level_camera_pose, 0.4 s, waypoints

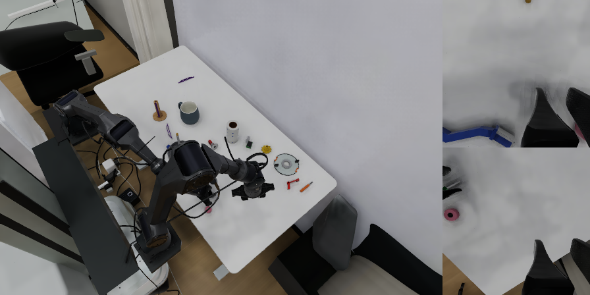R 118 948 411, 11 99 13, 99 -12 12, 35. L -38 1057 474, 52 83 22, 46 -5 -89, 29. Camera 1095, 0 84 55, 100 0 0
R529737353511599513599488512035 L491764368552583522546495411029

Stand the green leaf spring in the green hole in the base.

R530737353511599513599488512036 L492769370551583523549494413030
